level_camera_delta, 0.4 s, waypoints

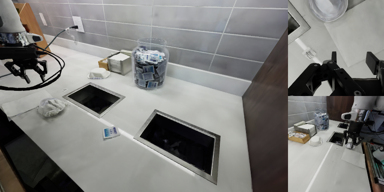R -519 299 499, -8 100 1, -91 -7 -40, 55. Camera 400, 2 61 79, 100 -3 0

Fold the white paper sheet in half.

R496547514502449490491
